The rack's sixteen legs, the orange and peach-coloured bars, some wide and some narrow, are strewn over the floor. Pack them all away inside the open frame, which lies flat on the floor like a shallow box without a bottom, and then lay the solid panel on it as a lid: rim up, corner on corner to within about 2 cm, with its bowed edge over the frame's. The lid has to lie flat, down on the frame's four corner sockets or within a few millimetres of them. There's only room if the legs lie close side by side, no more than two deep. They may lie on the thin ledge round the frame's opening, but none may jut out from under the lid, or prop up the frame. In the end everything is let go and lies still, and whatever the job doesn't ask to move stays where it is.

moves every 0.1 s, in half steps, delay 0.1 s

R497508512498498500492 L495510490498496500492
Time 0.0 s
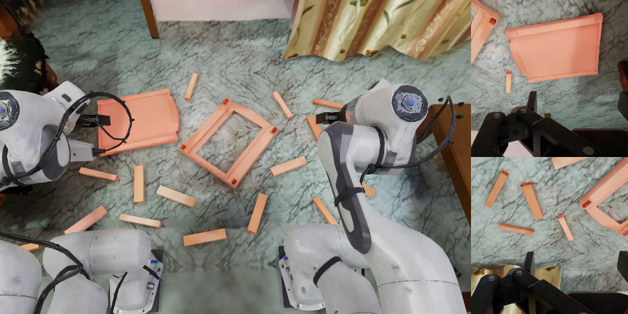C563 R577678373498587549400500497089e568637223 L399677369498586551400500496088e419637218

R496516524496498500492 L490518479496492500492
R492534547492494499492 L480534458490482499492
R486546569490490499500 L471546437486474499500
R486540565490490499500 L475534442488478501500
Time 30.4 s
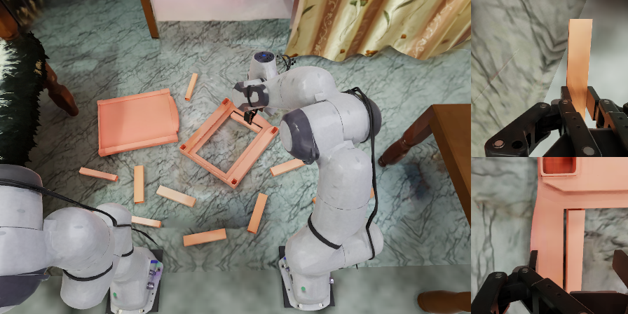C563 R527760432500600500440500420081e554629337 L330751268505600504540501408023e416609274

R542476453 L575412492487492509490
R536478459 L561424491489492509490
R540478457 L558420497489496511490
R542478457 L560416501491500511490
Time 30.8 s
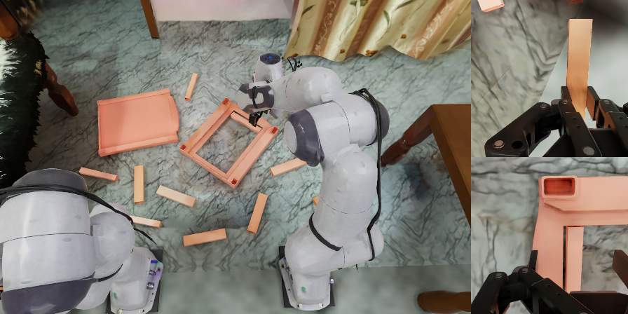C563 R532759429500600500440500420081e556627334 L338742269504600502541500409023e435612272

R546478454 L564410506489502511490
R538478459 L552424503489500511490
R540478457 L550422504489502513490
R540480457 L551422509491506513490
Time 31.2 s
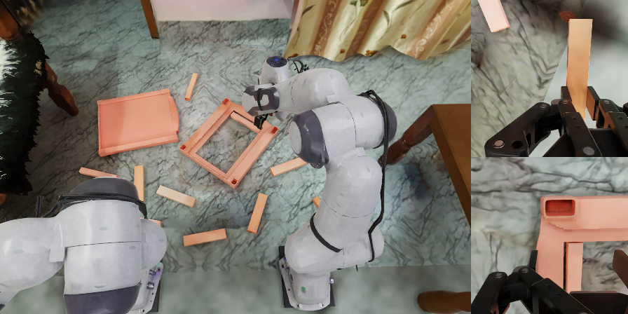C563 R537758425500600500440500420081e558624332 L345732272502600502538501408023e453618271

R544480454 L555416515491510513490e645610471
R538482459 L543430512493508513490e619598468
R540480457 L542428522495512514490
R540480457 L546428528495514514490
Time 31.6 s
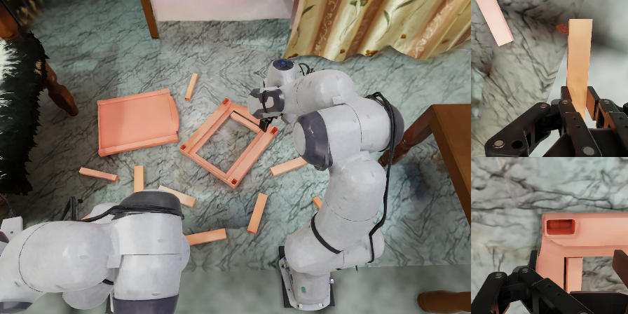C563 R542758422501600500441500420081e559623329 L352722275500600501533501406022e468628269

R544480456 L549422534495518514490
R536480459 L540434528495514512490
R538480459 L543430532497516512490
R538480457 L547428534499520512490
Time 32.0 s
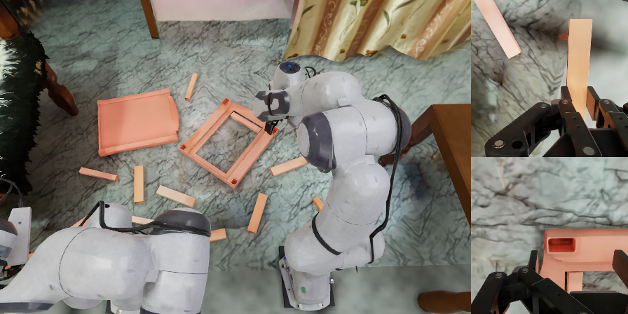C563 R547758418501600500441500419081e561621327 L358714280498600500525501403022e478639264

R540482455 L553422541499524510490
R534482459 L541432532497518510490
R538482457 L549438534497522510490
R542480453 L557446541499528508490e520576433
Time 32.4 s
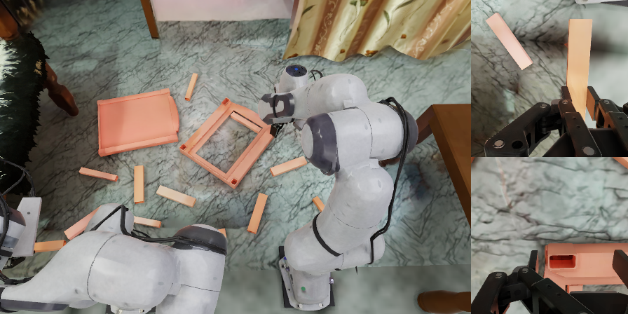C563 R552758415501600500441500419081e563619324 L364706287496600501513502401022e483648258

R542480453 L559452541499530506490e512572431
R551480448 L564464550502536502490
R555480443 L567474556504540500490
R542480452 L551482541504530500490
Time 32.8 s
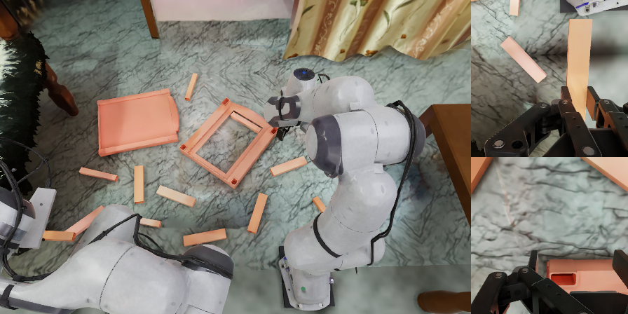C563 R558758412501600499441500419081e564618322 L371702293497600503498503400022e484654251

R547480448 L549492540504532498490
R549480446 L550500545506536495490
R557480441 L557508555507542491490
R562482437 L561516562507546491490
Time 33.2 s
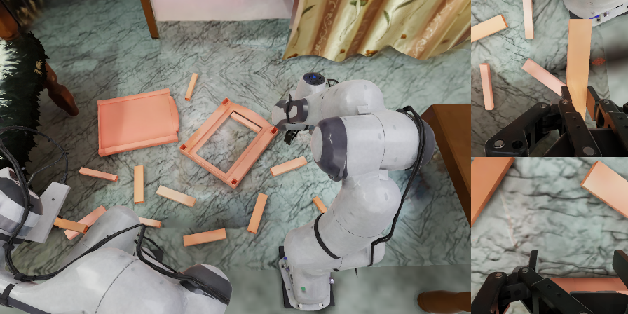C563 R567758406502600499441500419081e566616318 L381701303504600508476508403022e480656242

R545480448 L545516542503532494490
R541480449 L542520544501530492490
R541480449 L542524548501532490490
R534482455 L532522543501528492490
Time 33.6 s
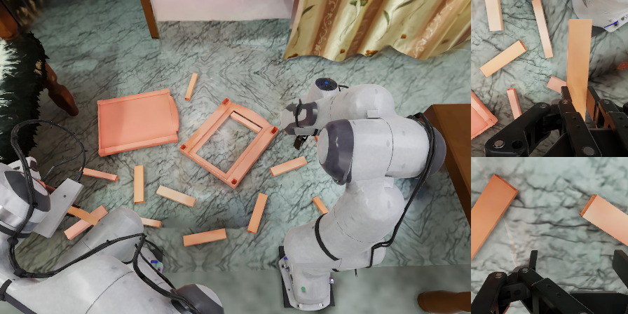C563 R575758401502600499441500419081e568615315 L389704312512599511457515411022e475656234

R538482453 L532526551499528490490
R538482453 L535530557497530490490
R536482455 L533530557497528490490
R536482455 L537534561495530490490
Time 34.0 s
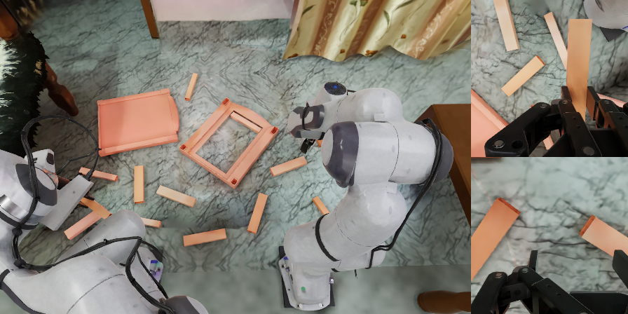C563 R581758396502600499441500419081e570614312 L396708320520597511444520420022e468651230

R536482455 L538538566493528489490
R538482453 L542540570493530489490
R528482460 L528532551493522491490
R526482460 L530532553491520493490
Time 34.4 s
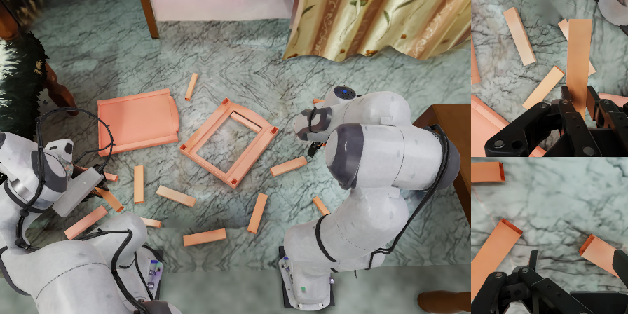C563 R587758393501600499441500419081e571613310 L402713329526596508435524428022e459642229

R528482460 L531530557493520493490
R532482459 L538532568493522493490
R525482462 L529524557492518495490
R527482462 L531526561490518497490
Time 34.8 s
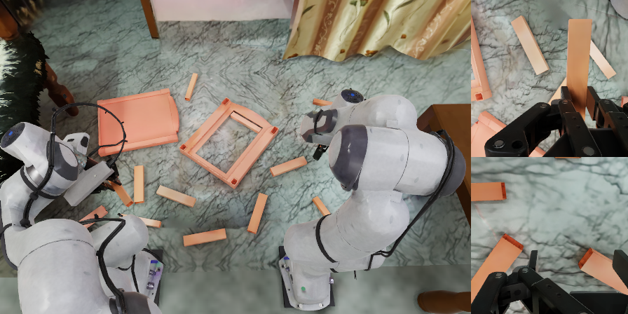C563 R592758389501600499441500419081e572612308 L408719336532595503428526436022e449632233

R528482460 L534528567492518497490
R532482459 L542532576492520495490
R527482462 L533526563492516497490
R527482462 L535528563492514497490e451440600
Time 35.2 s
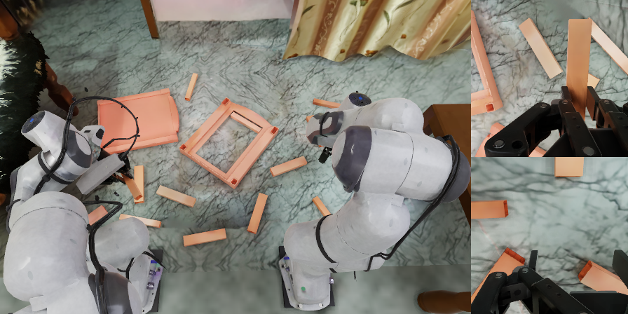C563 R597758385501600499440499420081e573612306 L416724345534594498422527443022e440622243

R530482460504500502500 L538530570492514497490e454446608
R534484459 L544534576492514497490
R527484462 L536528565494512499490
R527484462 L540530568494512497490
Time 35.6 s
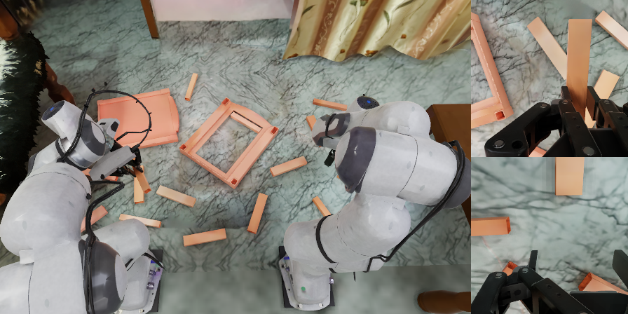C563 R602758382500600499440499420081e574612304 L422729353535593493419527448022e434615255

R530484460 L542532572494510497490
R532484459 L549534579494510497490
R527484462 L540528566494508499490
R527484462 L544530570494506499490
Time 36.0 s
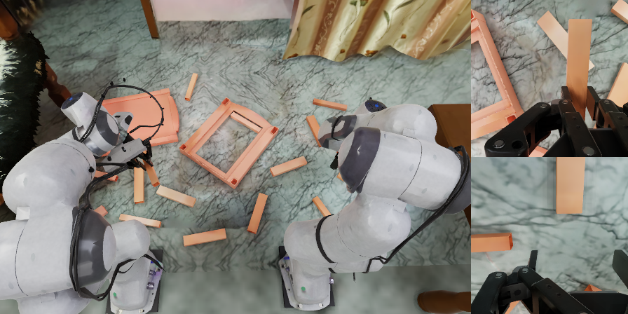C563 R608758379500600499439499420081e575611303 L428734361536593489416527453022e429611268

R527486462 L548530572494504499490
R532486459 L555532579494502501490
R525486464 L546526566
R525488462 L550528571496500504490
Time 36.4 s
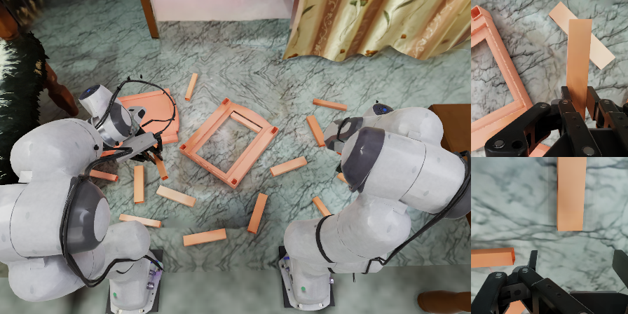C563 R613758375500600499439499420081e576611302 L435738370536592486414527457022e425609281

R525490462 L550528573496498504490
R530490460 L556530577495498506490
R523490464 L544524566495498506490
R523494464 L544526566495496508490
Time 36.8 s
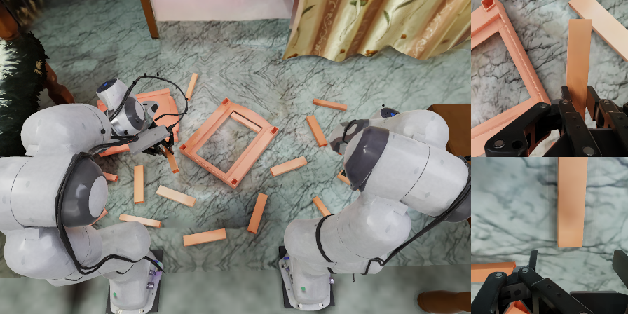C563 R618759372500600499439499420081e577611301 L444742378537592484414527457022e422610293

R525496464 L544526570495496510490
R527500462 L552526577495494512490
R523500468 L542522566497496512490
R523506468 L548522566497494512490
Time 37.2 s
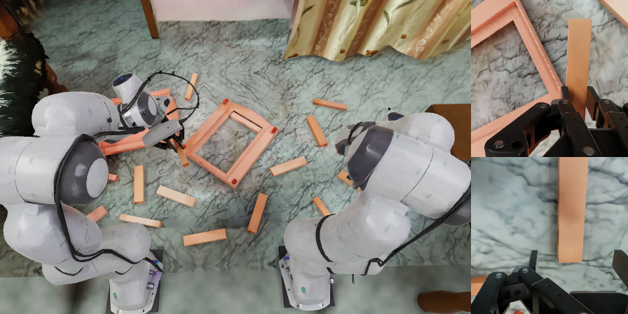C563 R622759369500600499440499420081e578611301 L451745385536592483414526456022e420612302

R523514470 L550520569499492512490
R525522468 L558520575499490514490
R520522474 L547516564499490512490
R516532479 L550514567499488512490
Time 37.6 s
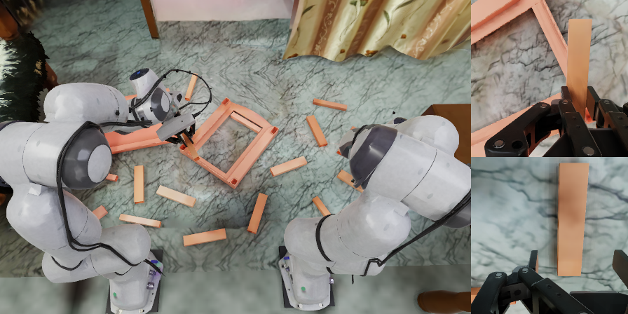C563 R626760365501600500440500420081e579611300 L460748393534593483414523454022e419615311

R511540485 L554514569501486514490
R509548487 L560512573501484516490
R507542487 L551510565501486514490
R505540488 L555510565501484514490
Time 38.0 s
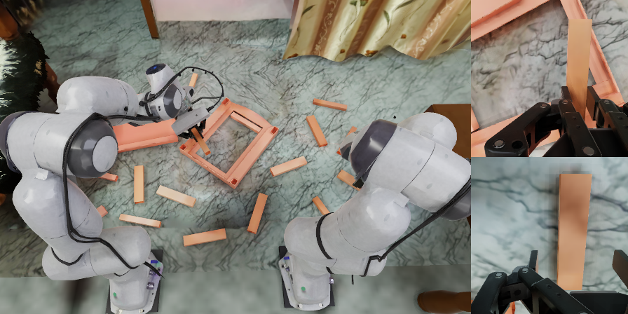C563 R629765363501600500441500419081e581613305 L470750401531594484416519449022e420619319

R503536494 L554510569503482514490
R500534498 L560510575502478518490
R498528500 L546508566503482516490
R498522502 L550506569503480516490
